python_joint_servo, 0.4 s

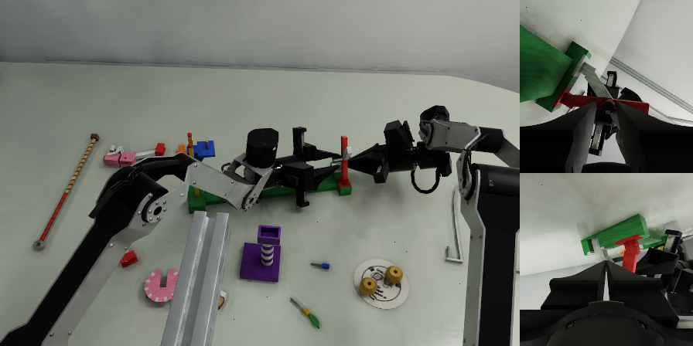R joints -6 147 107 -36 -64 -59, 511 -182 47, 19 88 -44, -91 32 26, 0. L joints -34 150 94 45 28 65, 490 -145 75, 46 -88 -16, 51 11 85, 23. Camera -122 -37 708, 66 5 -75, 8 -100 0
right.servo_j([-0.097, 2.570, 1.860, -0.631, -1.114, -1.029])
right.gripper.move(0.000)
left.servo_j([-0.594, 2.610, 1.638, 0.788, 0.481, 1.127])
left.gripper.move(0.023)

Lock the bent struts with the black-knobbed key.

right.servo_j([-0.103, 2.568, 1.853, -0.619, -1.116, -1.022])
left.servo_j([-0.589, 2.612, 1.639, 0.791, 0.483, 1.128])
left.gripper.move(0.024)
